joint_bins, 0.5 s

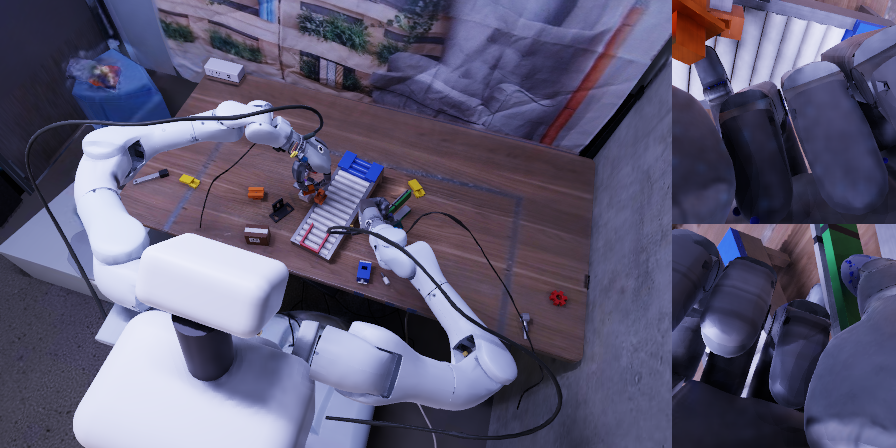R joints -36 -57 -42 -125 -109 35 24, 549 -137 93, 80 -38 -46, -39 -92 9, 12, tips -45 -154 235, -44 -174 237, -19 -135 144, 4 -133 146, 21 -137 140. L joints -21 54 87 -101 19 -20 -39, 515 88 159, -3 33 -94, 73 -64 -25, 15, tips -77 154 214, -78 179 215, -35 142 113, -14 142 110, 7 145 107. Camera -170 -242 1221, 48 18 -86, 34 -94 0

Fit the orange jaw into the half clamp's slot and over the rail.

134 147 112 122 110 130 125 0 128 128 128 128 128 128 128 128 128 128 128 128 128 128 128 128 128 128 128 128 128 128 0 128 128 128 128 128 128 128 128 128 128 128 128 128 128 128
